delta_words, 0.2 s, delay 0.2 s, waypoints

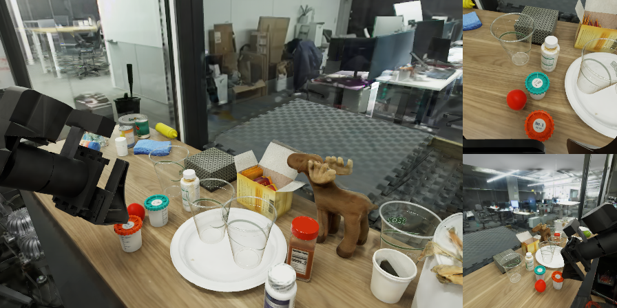R -214 322 415, 39 64 66, 86 0 -51, 68. Camera 426, 0 45 89, 100 0 0

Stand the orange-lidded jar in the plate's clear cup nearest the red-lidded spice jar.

R right 16 down 40 away 27 tipnear 2 tipleft 1 open 1
